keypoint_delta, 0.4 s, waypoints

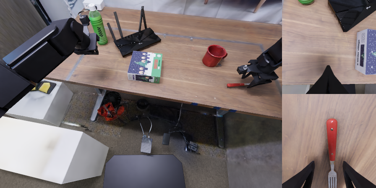R 494 475 341, -1 100 -1, -7 1 100, 51. L -197 390 440, 21 89 41, 98 -19 -9, 0. Base. Camera 516, 0 87 50, 100 0 0

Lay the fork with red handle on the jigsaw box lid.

R496510503503499494497501502 L501500501499501499499501499 B500500500
